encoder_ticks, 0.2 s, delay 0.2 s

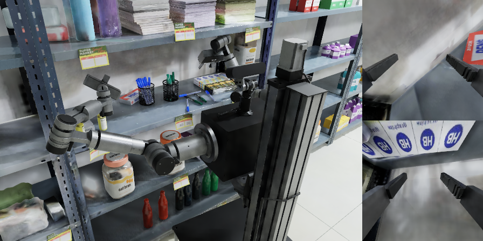R joints -8 121 -96 67 -25 -108 19, 726 -219 99, 72 -6 -69, 8 100 0, 64. L joints -86 27 81 -127 -30 26 -56, 664 419 128, 96 -18 -24, -28 -79 -54, 92. Torso joints 311. Base. Camera -655 661 638, 77 -40 -49, -46 -89 0
1955,3423,959,2807,1760,816,2264,64,1067,2355,2974,609,1701,2340,1410,92,311,0,0,2048

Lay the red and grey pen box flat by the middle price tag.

1955,3423,959,2807,1759,816,2264,64,991,2407,3150,573,1897,2168,1347,92,311,0,0,2048
